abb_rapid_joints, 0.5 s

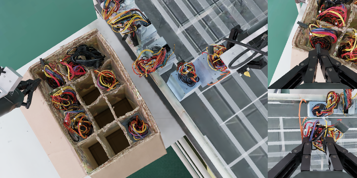R joints -7 53 -5 44 -11 -90 -40, 361 -393 459, 7 24 -97, 98 17 12, 19. L joints -100 60 50 -36 82 72 -18, 571 113 293, 30 -60 -74, -89 -45 0, 0. Camera 233 -63 1305, 19 -9 -98, -42 -91 0
T_ROB_R: MoveAbsJ [-7.4,52.7,-4.6,44.3,-11.1,-89.9,-40.0], vmax, fine, tool0;
T_ROB_R: g_MoveTo 18.6;
T_ROB_L: MoveAbsJ [-100.0,59.8,50.5,-35.8,81.9,72.2,-17.5], vmax, fine, tool0;
T_ROB_L: g_MoveTo 0.0;

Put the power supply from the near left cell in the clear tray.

T_ROB_R: MoveAbsJ [-15.0,54.1,-2.0,32.5,-8.7,-95.6,-40.9], vmax, fine, tool0;
T_ROB_R: g_MoveTo 0.0;
T_ROB_L: MoveAbsJ [-100.2,59.9,50.7,-35.4,82.1,72.4,-17.5], vmax, fine, tool0;
T_ROB_L: g_MoveTo 0.1;
